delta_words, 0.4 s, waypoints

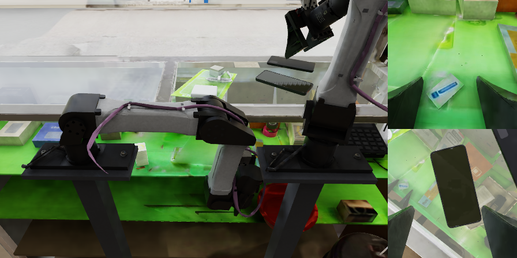R 295 296 742, -45 72 54, 78 2 62, 87. L 118 644 631, -2 3 100, 100 1 2, 69. Camera 661, -1 62 78, 100 1 0

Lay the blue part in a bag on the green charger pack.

R tipaway 0 open 1 L left 5 down 6 away 2 tipleft 1 close 5
